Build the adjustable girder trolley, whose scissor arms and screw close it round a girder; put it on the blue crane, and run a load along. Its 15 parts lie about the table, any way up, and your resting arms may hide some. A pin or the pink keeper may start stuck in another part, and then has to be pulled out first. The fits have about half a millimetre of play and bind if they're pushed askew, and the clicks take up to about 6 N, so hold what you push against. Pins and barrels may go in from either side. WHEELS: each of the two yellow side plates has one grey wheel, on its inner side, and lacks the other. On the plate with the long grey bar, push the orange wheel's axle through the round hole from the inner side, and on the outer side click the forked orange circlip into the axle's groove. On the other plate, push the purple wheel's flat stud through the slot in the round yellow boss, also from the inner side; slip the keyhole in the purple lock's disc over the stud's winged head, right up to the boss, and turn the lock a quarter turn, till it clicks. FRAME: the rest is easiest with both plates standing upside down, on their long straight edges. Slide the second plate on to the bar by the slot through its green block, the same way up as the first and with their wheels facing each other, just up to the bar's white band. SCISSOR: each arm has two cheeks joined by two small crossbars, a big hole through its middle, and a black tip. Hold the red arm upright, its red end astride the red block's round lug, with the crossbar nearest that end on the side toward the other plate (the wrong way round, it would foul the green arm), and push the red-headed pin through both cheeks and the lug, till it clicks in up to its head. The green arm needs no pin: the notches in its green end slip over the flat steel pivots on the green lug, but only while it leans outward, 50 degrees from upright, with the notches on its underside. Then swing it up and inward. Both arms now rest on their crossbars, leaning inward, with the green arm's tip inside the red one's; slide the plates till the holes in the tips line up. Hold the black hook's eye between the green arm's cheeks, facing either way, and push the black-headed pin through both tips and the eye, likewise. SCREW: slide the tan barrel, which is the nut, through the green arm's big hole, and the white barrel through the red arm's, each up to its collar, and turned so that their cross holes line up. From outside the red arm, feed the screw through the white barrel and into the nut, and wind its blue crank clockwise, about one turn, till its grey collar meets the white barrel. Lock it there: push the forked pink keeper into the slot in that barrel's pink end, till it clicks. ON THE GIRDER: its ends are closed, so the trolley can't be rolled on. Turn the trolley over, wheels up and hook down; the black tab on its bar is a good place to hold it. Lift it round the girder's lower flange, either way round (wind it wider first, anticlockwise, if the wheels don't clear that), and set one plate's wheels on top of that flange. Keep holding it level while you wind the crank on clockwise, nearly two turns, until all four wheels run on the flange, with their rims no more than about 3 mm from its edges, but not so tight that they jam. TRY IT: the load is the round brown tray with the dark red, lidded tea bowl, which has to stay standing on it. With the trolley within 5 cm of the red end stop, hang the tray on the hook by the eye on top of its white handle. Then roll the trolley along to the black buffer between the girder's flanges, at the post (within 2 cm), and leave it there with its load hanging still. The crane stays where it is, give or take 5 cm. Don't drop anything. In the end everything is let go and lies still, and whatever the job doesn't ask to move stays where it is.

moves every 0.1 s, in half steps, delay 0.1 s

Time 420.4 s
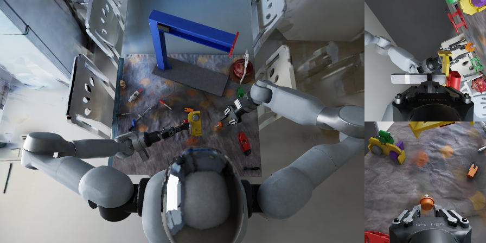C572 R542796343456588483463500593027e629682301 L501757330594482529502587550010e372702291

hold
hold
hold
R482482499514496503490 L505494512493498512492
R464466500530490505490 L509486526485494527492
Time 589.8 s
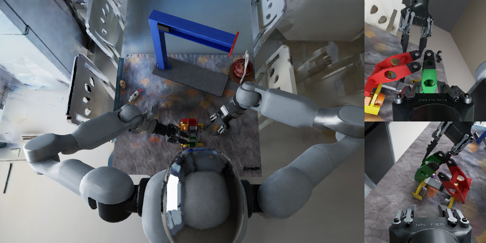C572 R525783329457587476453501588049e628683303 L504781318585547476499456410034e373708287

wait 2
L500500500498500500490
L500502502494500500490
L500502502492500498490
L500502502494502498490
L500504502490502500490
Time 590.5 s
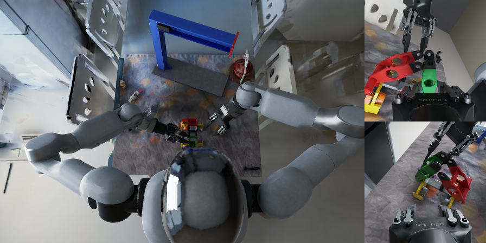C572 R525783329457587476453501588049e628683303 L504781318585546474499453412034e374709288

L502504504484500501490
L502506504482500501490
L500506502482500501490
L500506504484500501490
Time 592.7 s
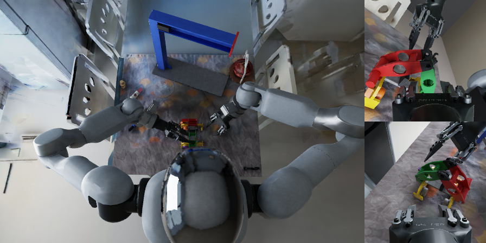C572 R525783329457587476453501588049e628683303 L503782320585541465499437423050e377712293

L475488515
L479488515
L483490513
L486492511
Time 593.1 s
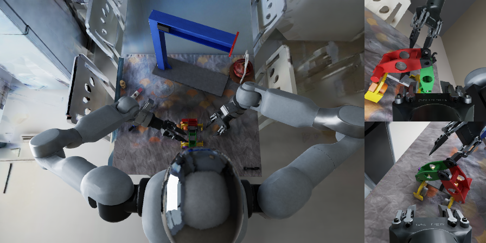C572 R525783329457587476453501588049e628683303 L499780321585540465499436423050e376710292

L486492511
L487492513
L487492513
L490494510
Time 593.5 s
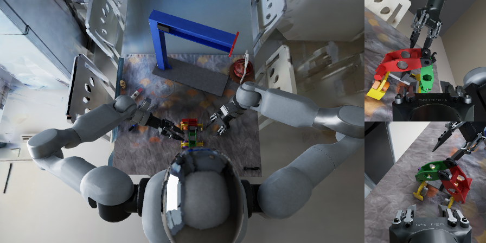C572 R525783329457587476453501588049e628683303 L496779322585540465499436423050e375709291

L494496508
L498498506
L498498506
L498498506
L498498506
L500498504
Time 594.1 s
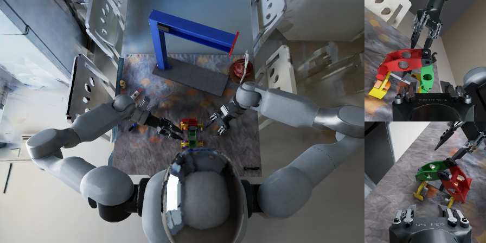C572 R525783329457587476453501588049e628683303 L495778323585541465499437423050e375708291

hold
hold
hold
R521498483502504494476 L472500511502502506482
R543496466504508490476 L445500523507502512482
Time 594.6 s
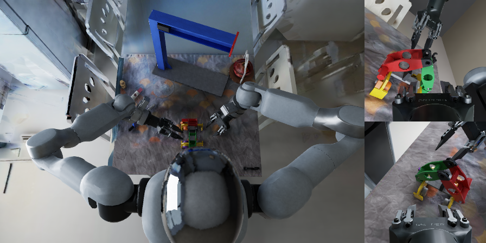C572 R526783328457587476453501589046e629683302 L494778323584541465499437422048e374707291

R550492454502510492484 L431502533509500514487
R531494467500506496500 L455502520504500508500
R533498466502508492500 L455504520505500512500
R544500460503512488500 L441508523507502518500
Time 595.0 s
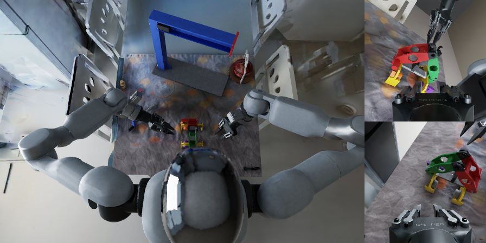C572 R534783322461590480460503591027e635681292 L483778328580549467503441419033e372703289

R548500452503514488500 L433506529509502518500
R529500467502508492500 L457504516507502512500
R529500467502508492500 L455508516507502514500
R544504462503514488500 L443510519509504518500
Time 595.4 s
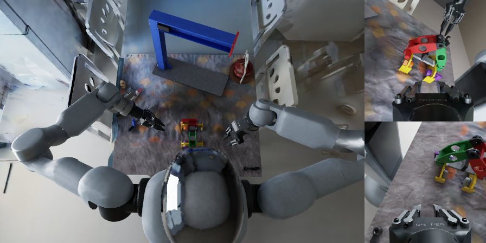C572 R543783315468593485468504595027e639680282 L472780333574560469508447416033e370699288

R550506452503516486500 L433508527509502520500
R528502465502508492500 L455506518505502514500
R527504467502508492500 L457508516507502514500
R542508464503514488500 L443514521509502518500
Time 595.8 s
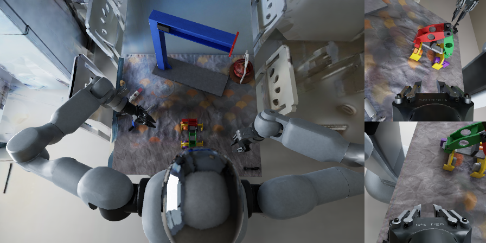C572 R552785308475596490477504597027e643679271 L461781338565570471512453413033e369695287

R546508452503516488500e512504421 L433512525511502520500
R528506465502510492500 L457508516507502514500e496478500
R526508463500508494500 L457508516507502514500e496478502
R542512464504512490500 L441514521509502518500
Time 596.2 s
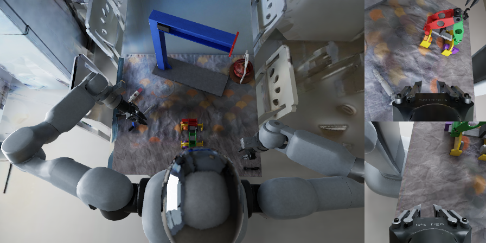C572 R560787301482598495486503599027e645679259 L450783342555579475515461409033e368692287

R548514452501514488500 L431516525511502520500
R526510463500508492500 L457510516507502514500
R526512465500508494500 L459510516505502514500
R540518462502510492500 L443516521507502518500
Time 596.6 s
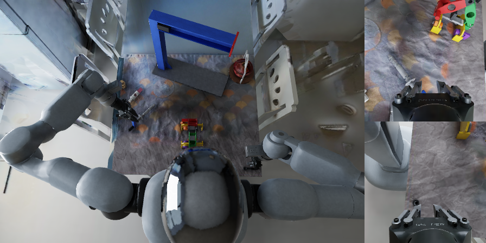C572 R569789295489599498494501600027e645678247 L438785347545587480518469407033e367689286

R546522452500512492500 L435518525509502520500
R526514465500506496500 L457512514507502512500
R507506482 L457512514507502512500
R498500496 L441518521509502516500
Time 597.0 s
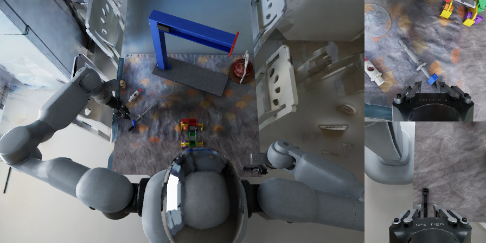C572 R577793289494600499500501600027e644677237 L427788352534593484519477405033e367688286

L437518525509502516500
L455514516505500512500
L464514512502500508500
L466514512504502508500e500488506
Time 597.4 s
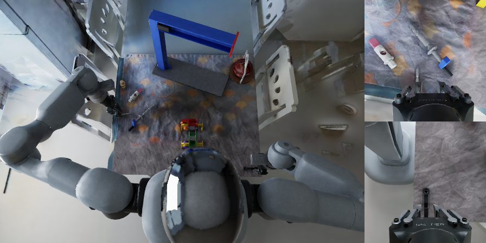C572 R577793288494600499500501600027e644677237 L417791356525596489520484403033e367687286

L468514511504500506500e500488506
L474510509502500504500
L476510505500500504500
L482508505500500504500
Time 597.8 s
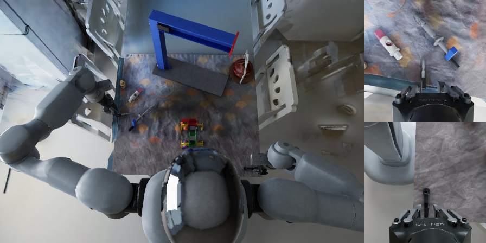C572 R576792288493600499500501600027e644677237 L411793358521597491520487403033e367686286

L486508505500500504500
L486506505
L486506503502500504500
L486508503
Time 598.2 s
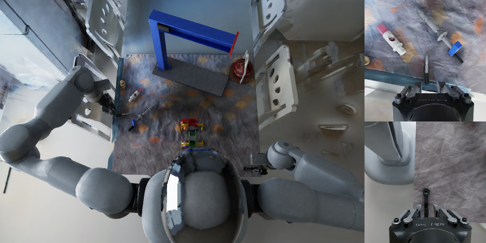C572 R576792288493600499500501600027e644677237 L408794360519598492520488403033e367686287

L492506500
L496504498
L500504496
L500504496
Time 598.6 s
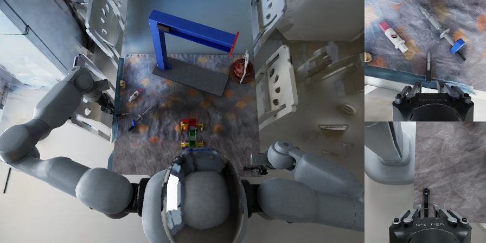C572 R576792288493600499500501600027e644677237 L406794360518598493520489403033e367686287

L500504496
L500504496
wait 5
R498524500 L504524500
R496546498 L508546498500502498500
R502554494 L510552494
R502548494 L506544496
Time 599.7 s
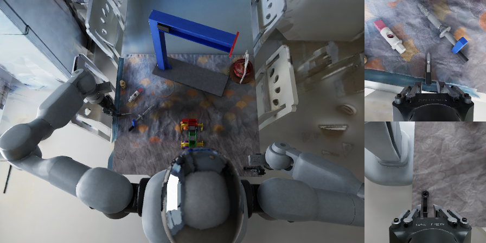C572 R575798289493600500500500600027e644678242 L408800360518598493519489402033e368688288

R504528496 L504524498
R506514496 L500512498
R504512498 L500506502
R504508498500502498473 L502504500500500500468
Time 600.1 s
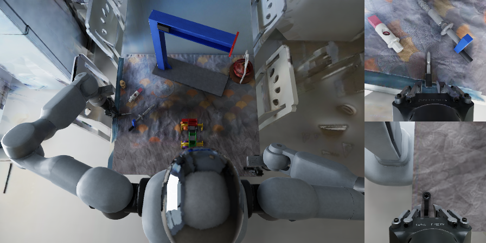C572 R575803288493600500499500600027e645679247 L408805359518598493519489402033e369689289

R504504498500502498473 L500502500500500500468
R502502500500500500484 L500500502500500500480
R502502498500500500491 L500500500500500500487
R502502498500500500491 L500500500500500500487
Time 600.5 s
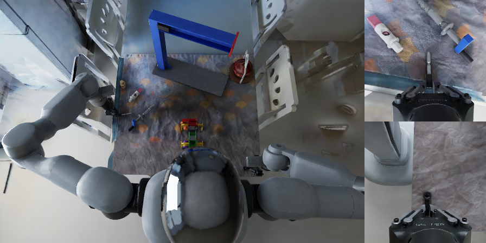C572 R575804288493600500500500600009e645679248 L408806359518598493519489402014e369689289

R502502498500502500491 L500500500500500500487
R502472498 L500470500
R502442498 L500440500
R498456508 L500454508
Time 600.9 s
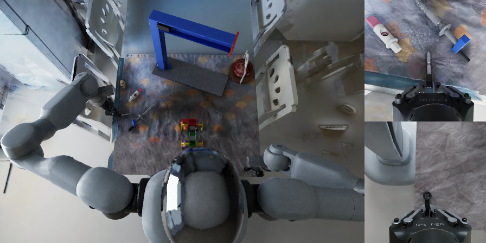C572 R575800287494600498500502600009e645678245 L408802358518598492519488402014e368689289

R498484510 L502482508
R502498504
R502498504
R502500504
R502500504
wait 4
R482486511498506508491 L526486491498502496490
R463474520495512514491 L549472482496506494490
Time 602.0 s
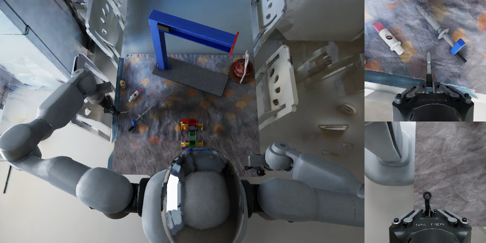C572 R574796288492600499501501600009e644677241 L409798359519598492519488402014e368687288

R457470528497514516491 L565464479496508492490
R475480521498508510491 L543476486498506494490
R481486515496510510491 L543480484496506494490
R473484515493514516491 L555476477492506494490
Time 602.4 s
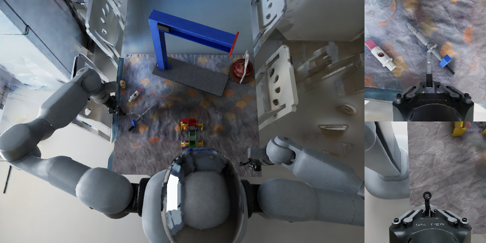C572 R567791291481598497510505599009e644678242 L418792355522597488514485402014e368686288

R471480521493514516491 L569470477492508492490
R485488517496510508491 L545480486496504494490
R485490513496510508491 L541482484494504496490
R476488511491514514491 L555478477490504496490
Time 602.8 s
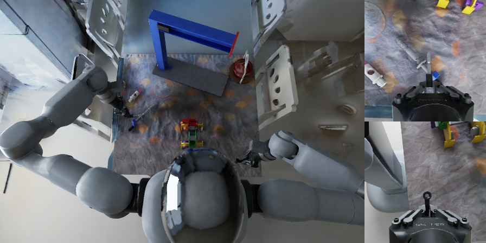C572 R561788294471596494518511598009e645678243 L429788351525595483510479403014e369686290

R475486517491514514491 L569472477490506494490
R487492515494508508491 L543482484494504496490e511484524
R486492511494510508491 L543484484492504498490e513482529
R480488511491514512491 L551482476488504501490
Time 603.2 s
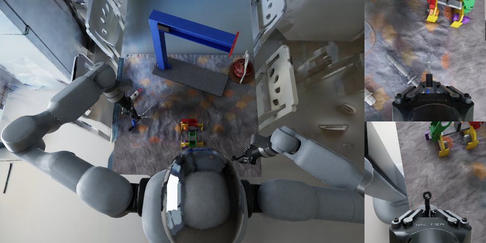C572 R557785296462592492525519595009e645678245 L439783347527593476507473404014e371685295

R479488513489514515491 L567478473486506499490
R488494511492510508491 L541488482492504498490
R488496511492510508491 L541488482492504498490e517480529
R480490511489514513491 L553482476488502501490e526474541
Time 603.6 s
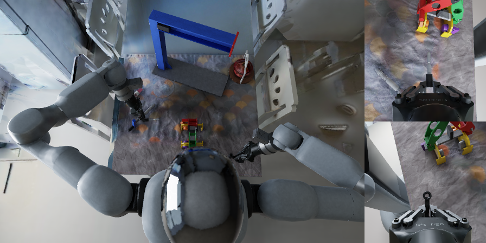C572 R552783298453588489531528591009e645678246 L450779343527591468504466406014e375684302

R483490513489514513491 L563480475488504503490
R490496508492508506491 L539490482492504500490
R488496509492510506491 L539492482492504500490
R480492509488514511491 L553488476490504502490e548430554
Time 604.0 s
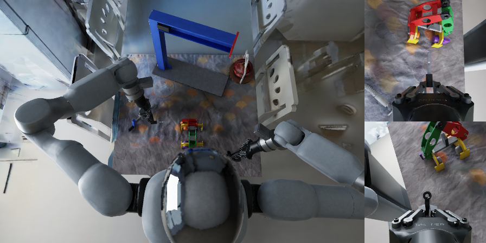C572 R549781300446583488537536586009e645679249 L460776338526588461503459409014e380679309

R482492509487516513491 L561486475490506504490e563422561
R490498504490510508491 L531494485494504504490
R490498502490508508491 L531498485496506504490
R482494503486512511491 L553494478494506502490
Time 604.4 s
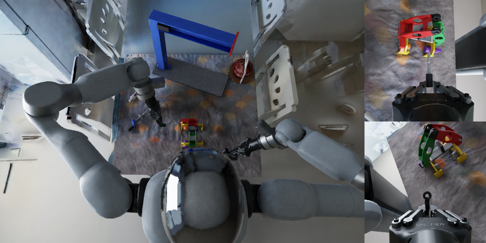C572 R545779302438578487541546579009e645679251 L471773334524586455501454411014e390668319

R482494505484516511491 L567490473492508502490e572454549
R490498502490510506491 L535496482496504504490e553458532
R484496505486512511491 L506502498
R472490509479520517491 L496504500
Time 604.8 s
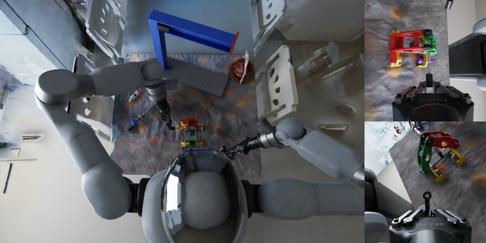C572 R542777304431571487544555571010e645679253 L481771330521585451498451413014e400661326

R474494511475522517491 Le520472507
R474494511475524517491 Le526464509
R474494511475524517491 L494502502
R472492507475522517491 L496502500
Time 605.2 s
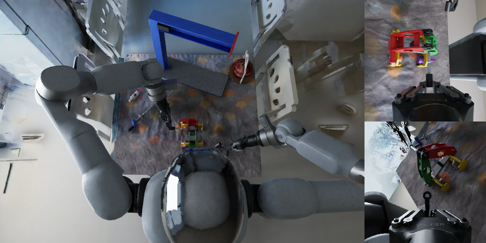C572 R535773307420559489546572552010e645680257 L481772330521585451498451413014e403656326

R472494509475522517491 Le524472505
R472494509475522515491 Le532462507
R472494509475522515491 L496502504
R470492509475522517491
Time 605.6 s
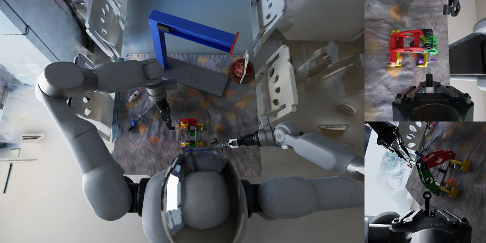C572 R529771310412546494543585530010e644681261 L481772330521585451498450413014e407652327

R472494507473520515491 Le526474505
R472494507471520515491 Le534466504
R470494509473520517491 L494500504
R470496507473520515491 L496502502
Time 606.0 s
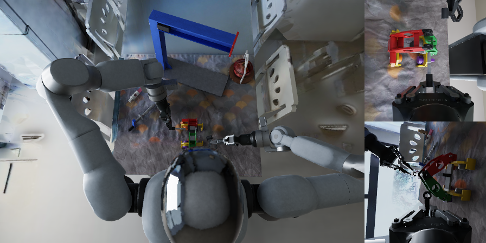C572 R523768314406534501534594506010e644683265 L481772330521585451498450413014e411647328

R468494507471520515491 Le524480503
R464492508471518517491 Le530474503
R462492508471516517491 L496500502
R464492510471516515491
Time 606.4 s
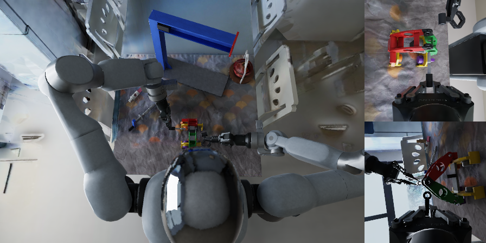C572 R516765318403523510521596482010e643686270 L481772330521585451498450413014e414644328

R464494510471516515491e493524520
R464492506475514515491 Le526482503
R472494503482510511491 Le530478503
R476494503486506509491 L496502502
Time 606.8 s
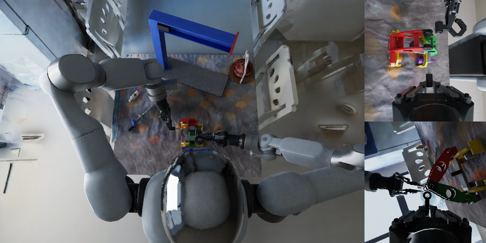C572 R510764321403516518508592462010e641690274 L481772330521585451498450413014e417642328

R478496503488504507491
R480496503490502506491
R484496503492502506491 Le518490501
R486496503492504504491 Le520488501
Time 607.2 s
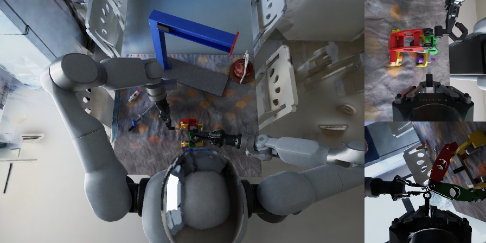C572 R506763322403513520503589455010e640692277 L481772330521585451498450413015e418641328

R486498505492504504491 L496500502
R484496501492502506491
R488498501494502504491
R496500500
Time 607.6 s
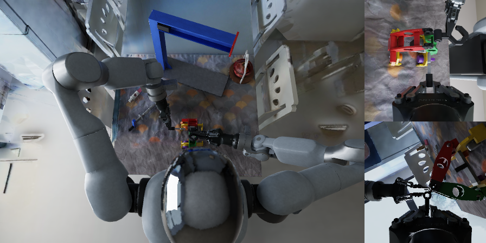C572 R504762323403511522499587451010e639693279 L480772330520585451498450413015e421639328

Le510496502
Le510496502
hold
hold
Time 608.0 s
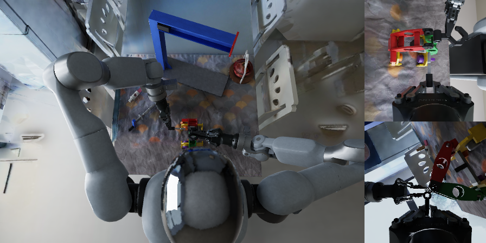C572 R504763324403511523498587450010e639694280 L480772330521585451498451413015e421639328

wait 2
R500500498500494508491
R502502498501490514491
R508510504501490514491
R508510504501490516491
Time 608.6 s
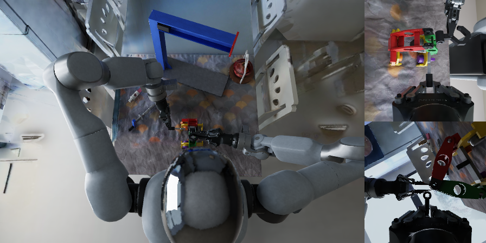C572 R504761322402503518494586450010e638696282 L480772330521585451498451413015e421639328

R506512506500494508491
R504514506
R502508506
R500506504
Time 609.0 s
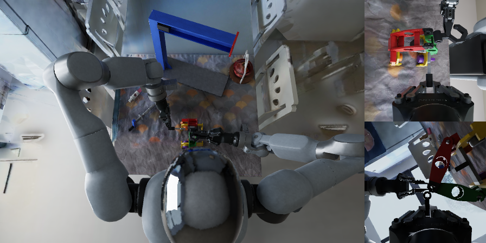C572 R504763323401498514491586450010e636698285 L480772330521585451498451413015e422639328

R502504504
R504502502e497492514
R506502502e497490516
R506504502
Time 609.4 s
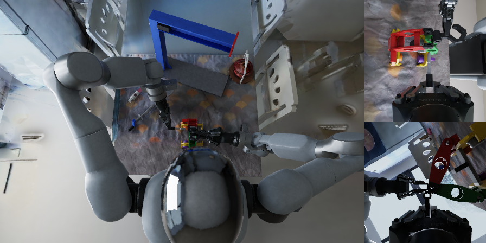C572 R505763323401498514491586450010e635698286 L480772330521585451498451413015e422639328

R502504504502506492491
R498504504501510484491
R496498498499510484491
R496496498499510484491
